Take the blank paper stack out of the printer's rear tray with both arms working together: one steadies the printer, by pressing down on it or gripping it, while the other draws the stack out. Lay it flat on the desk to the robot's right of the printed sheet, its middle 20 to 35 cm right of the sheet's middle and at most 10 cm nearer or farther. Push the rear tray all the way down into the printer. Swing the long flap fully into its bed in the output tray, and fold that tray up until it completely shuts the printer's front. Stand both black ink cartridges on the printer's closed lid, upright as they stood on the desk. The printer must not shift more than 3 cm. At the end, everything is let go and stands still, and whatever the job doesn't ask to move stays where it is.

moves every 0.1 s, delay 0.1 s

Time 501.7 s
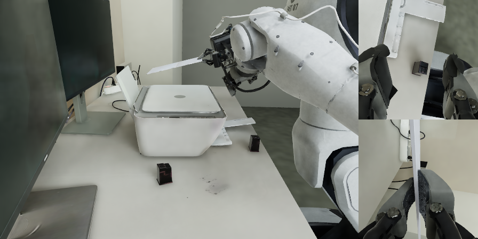C521 R525551595404525510476403504003e644508540 L549547431509561579595471511052e581534317

R514531542500509496498 L536535503488515513500
R516533538500508496498 L530542503488515512500e493500503
R516532535499508497498 L523549502489514511500e493500504
R516530532499507497498 L516555501490514511500
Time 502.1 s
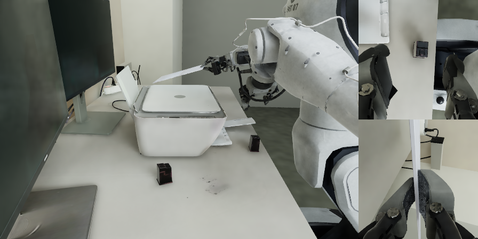C521 R532564611407530521471405508003e637510543 L560564432510576564599492494052e580534319

R513525526500506497498e484501506 L512549500491511508500
R511520522500505497498e485501505 L510541501493509506500
R505511512 L506522501496505503500
R501502504 L505507501
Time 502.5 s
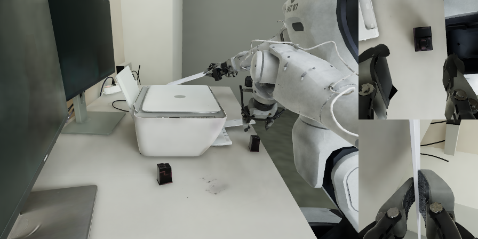C521 R537572619410534527468406511003e632511545 L562579431510583555598500482052e580536321

R497497500 L502500502
R498497500
R498497500
R498498500
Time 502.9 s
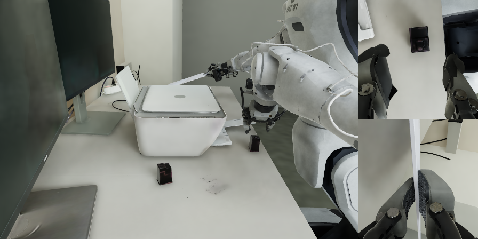C521 R537573620410534527468406511003e632511545 L563580432510583554598500482052e580536322

R498499499
hold
hold
hold
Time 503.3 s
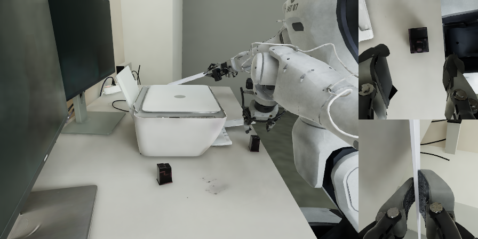C521 R537572620410534527468406511003e631511545 L563580432510583554598500482052e580537322

hold
R501507500499500499498 L500507502500498500500
R502514500499500498498 L500514505
R504522500499500496498 L504521508500497499500
R504526499499500495498 L504525510500495499500
R504527499498500494498 L506526510500495499500
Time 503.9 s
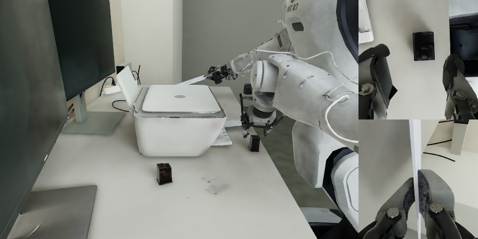C521 R537579620411537527465407511003e629513545 L563588435506583555599501487052e582539324

R506531498498500493498 L506526510500496499500
R507531498498500493497 L505520508500497499500
R508530497497500493500 L504515505
R508528497497501493495 L502508503
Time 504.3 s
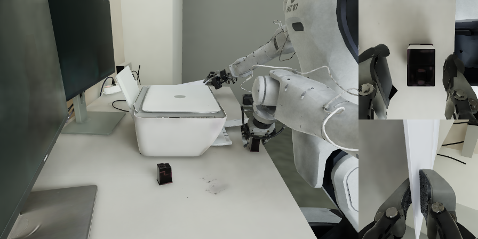C521 R538588619414544526458410513007e624516545 L564596438504583555600501492052e585541327

R507526498497501494494 L502504501
R507522498498500494493 L501500501501499499460
R506517498498500495492 L501500501501499499460
R505513497497500493527 L500496500500500500460
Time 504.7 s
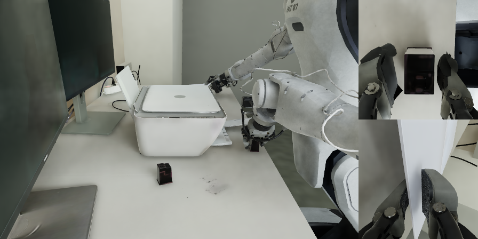C521 R539593619416548525454412514010e622517545 L564597439505583556600500492028e585542328

R505511497496500490527 L498491500500500500473
R503506498497500487519 L495478502501500500473
R501502500497500485500 L490468503501499501473
R503501498496499486500 L486455505501498501490
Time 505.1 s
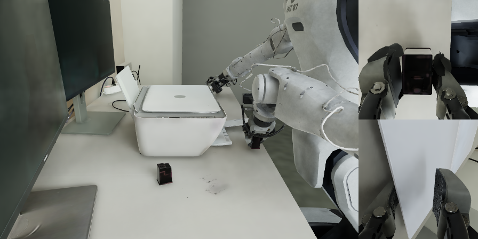C521 R540597619426564523439423520035e621514547 L563590438505584555600499493028e583541328

R506500498496499488500 L484447506501497501490
R511502497497500490500 L480440508502494502490
R515502495498500493500 L479438508502493502490
R518497494499499495500 L473443513502491502490e459488518
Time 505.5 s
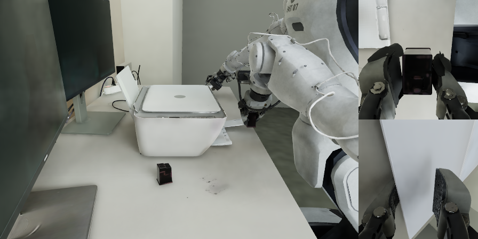C521 R543596618435573520430432522035e621507549 L557569440501584554600498500028e575540334

R520493495499499496500 L466449517502489502490e453482521
R519485496500500497500 L455463521501488502490
R517479496 L450472526501486501490
R514476497 L446482528500485501490e465480530
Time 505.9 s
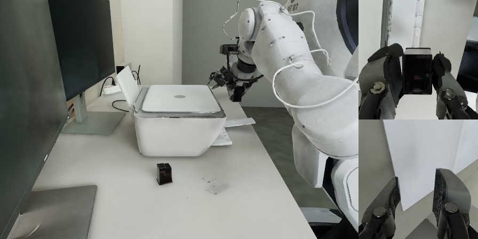C521 R548590616436575519429434522035e627502549 L543554447492583555599499516028e562536342

R512476499 L445487530500486501490e465475528
R506486499 L447494528500490501490
R504497499 L451498528500493501490
R504502499 L456504524500496500490e480478519
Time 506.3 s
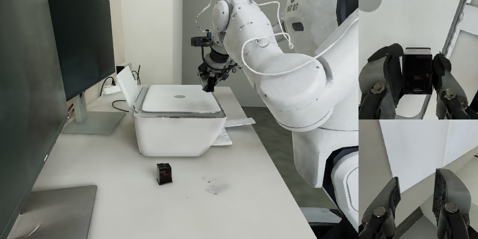C521 R550582616436575519429434522035e633500548 L522551458482583553594499533028e550529354

R504503500 L459506522e480476515
R504503500 L465508515
R504502500 L473507514
R503502500 L486503508
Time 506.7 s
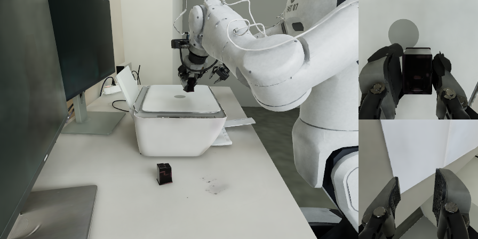C521 R550582615437575519428434522035e634500548 L507553466481583552594499535028e544522361

R502501500 L495500503e495493501
Le496495498
L498500499
L498500499
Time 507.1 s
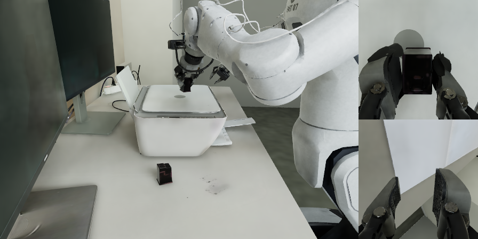C521 R551582615437575519428434522035e634500548 L505554468482583553594499535028e543520363

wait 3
R501499485500496499500 L499504499
R502498470500493499500 L499508499
R502497454499490499489 L500513499
R502496445499488499489 L501515499
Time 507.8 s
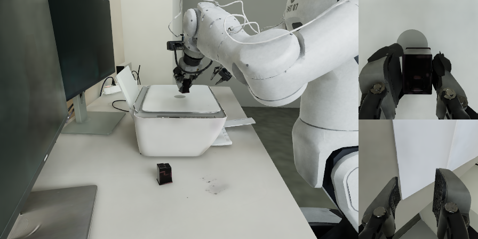C521 R552582607437576515426435517033e639499546 L504555468481583553594499535028e543520362

R502496439500486499486 L501513498e497496495
R503496437500486499491 L501510499e496495495
R504496436500486499488 L499505498
R504495436500485499492e524502481 L500503500
